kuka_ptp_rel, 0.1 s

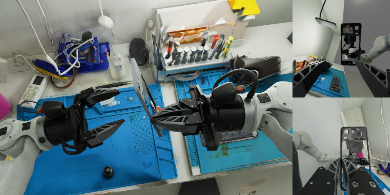R joints -106 -34 85 -123 64 10 55, 267 -43 322, 6 99 11, 96 -3 -29, 4. L joints 84 -49 -64 -93 -61 0 -69, 332 34 258, 5 -95 29, -96 4 29, 79. Camera 95 13 851, 39 -7 -92, -18 -98 0

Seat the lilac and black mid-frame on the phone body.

R: PTP_REL {A1 0.96, A2 0.79, A3 -1.20, A4 0.46, A5 -2.07, A6 0.20, A7 0.21}
R: GRIP(0.0)
L: PTP_REL {A1 0.06, A2 0.03, A3 -0.01, A4 -0.04, A5 0.01, A6 -0.01, A7 0.07}
L: GRIP(79.6)
